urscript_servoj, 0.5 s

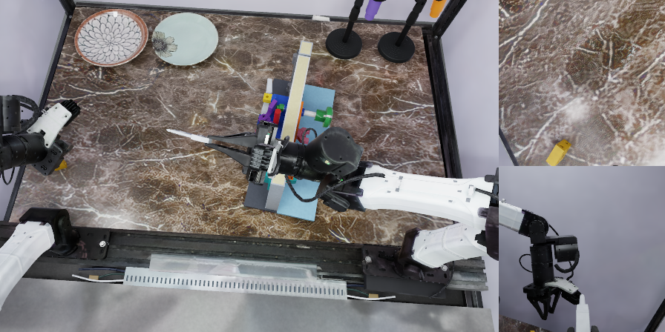R joints 73 82 50 49 -18 -26, 113 37 377, 4 96 27, 85 -18 49, 8. L joints 0 40 48 -65 6 34, 181 385 182, 53 -11 -84, -53 -81 -23, 32. Camera -156 -26 926, 39 1 -92, 6 -100 2
servoj([1.2685, 1.4359, 0.8803, 0.8488, -0.3088, -0.4624]) # right
rq_move(234) # right
servoj([-0.0027, 0.6915, 0.8309, -1.1411, 0.0983, 0.6008]) # left
rq_move(169) # left

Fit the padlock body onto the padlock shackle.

rq_move(255) # right
servoj([0.0394, 0.9270, 0.9277, -1.2303, -0.0753, 1.0049]) # left
rq_move(172) # left
